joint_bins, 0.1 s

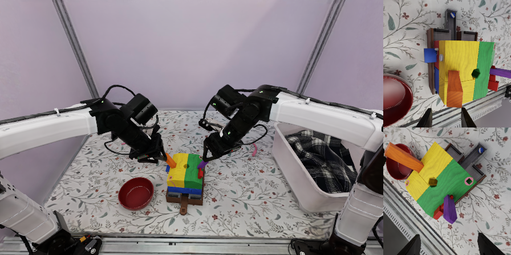R joints 51 102 96 -63 -15 16, 221 -51 200, 5 43 -90, 62 -72 -32, 67. L joints -44 86 74 -54 12 -47, 224 125 179, 15 -43 -89, -5 -90 43, 34. Camera -172 9 649, 77 2 -64, 2 -100 -1

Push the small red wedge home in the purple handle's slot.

128 128 128 127 128 114 183 128 128 128 128 128 128 92
